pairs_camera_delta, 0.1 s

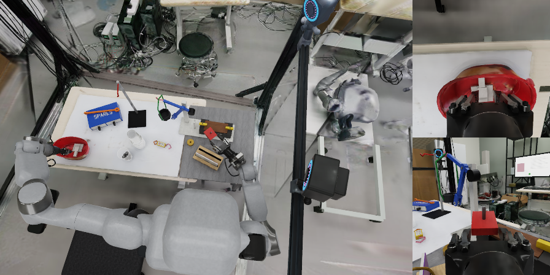R 40 -2 1235, -63 -64 43, 77 -58 26, 52. L -823 83 1234, -5 10 99, -99 -13 -4, 28. Camera 1294, 1 -36 -93

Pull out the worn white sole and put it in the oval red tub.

R: rotation rx=+0.0 ry=+0.0 rz=+0.1 grip=-41 | L: position x=+0 y=-5 z=-10 rotation rx=-0.3 ry=+0.0 rz=+0.0 grip=+1
